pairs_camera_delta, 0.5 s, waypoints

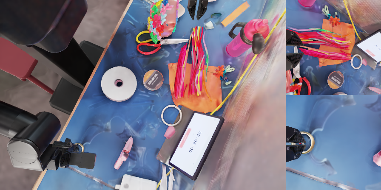R -272 224 818, 0 19 98, -14 97 -19, 3. L 195 -295 756, 1 71 71, -100 1 0, 14. Camera 875, 0 -18 -98

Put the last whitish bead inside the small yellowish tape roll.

R: position x=+0 y=-2 z=+11 rotation rx=+0.2 ry=+0.1 rz=-0.2 grip=+15 | L: position x=+0 y=+0 z=+0 grip=+1
